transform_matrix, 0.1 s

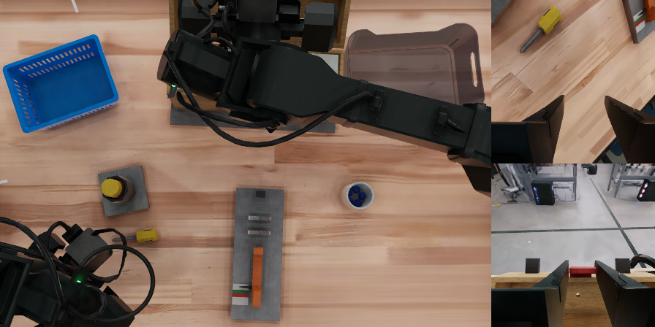R 299 -17 203, 90 -6 -44, -6 -100 1, 26. L -103 202 85, -21 -37 -91, -55 -73 42, 43. Camera 2 1 858, 11 0 -99, 0 -100 0
right matrix: 0.437 -0.065 0.897 0.299 -0.015 -0.998 -0.065 -0.017 0.899 0.015 -0.437 0.203; gripper: 0.026
left matrix: 0.812 -0.546 -0.208 -0.103 -0.582 -0.726 -0.366 0.202 0.048 0.418 -0.907 0.085; gripper: 0.043

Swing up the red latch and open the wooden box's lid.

right matrix: 0.430 -0.067 0.900 0.304 -0.021 -0.998 -0.064 -0.018 0.903 0.009 -0.430 0.204; gripper: 0.022
left matrix: 0.812 -0.546 -0.207 -0.103 -0.582 -0.726 -0.366 0.201 0.049 0.417 -0.907 0.085; gripper: 0.044
